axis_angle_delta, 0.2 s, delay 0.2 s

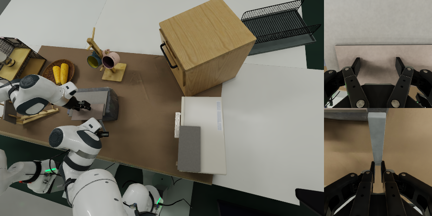R 314 -102 100, 21 5 -98, 20 -98 -1, 14. L 431 56 137, 1 -1 -100, 19 -98 2, 71. Camera 255 -583 921, 30 20 -93, 20 -97 -15

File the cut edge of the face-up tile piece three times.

right position: -0.7 7.3 -0.5; rotation: -0.70 0.40 -0.59 0.7; gripper: 0.0
left position: -0.1 -0.5 -0.8; rotation: 0.50 0.87 -0.04 0.7; gripper: 7.0
